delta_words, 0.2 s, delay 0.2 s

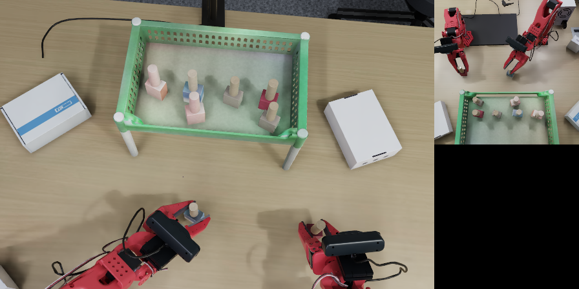R 182 774 153, -4 63 78, 99 -7 12, 31. L -21 762 174, 58 52 63, -70 -8 71, 31. Camera 831, 2 93 36, 100 -2 0

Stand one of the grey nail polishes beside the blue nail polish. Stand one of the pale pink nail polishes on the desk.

R right 7 up 20 near 11 tipnear 2 cw 2 open 1 L left 12 up 19 near 1 ccw 1 open 1
